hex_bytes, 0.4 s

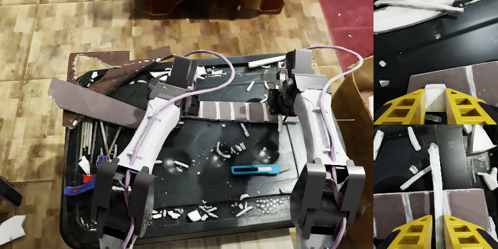R 250 825 456, 3 94 33, 100 0 -7, 12. L -21 818 472, 9 88 48, 98 0 -18, 20. Camera 866, -1 90 44, 100 2 0

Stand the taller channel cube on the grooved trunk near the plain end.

7FE7FC805800800800ED2800800800800800800D52
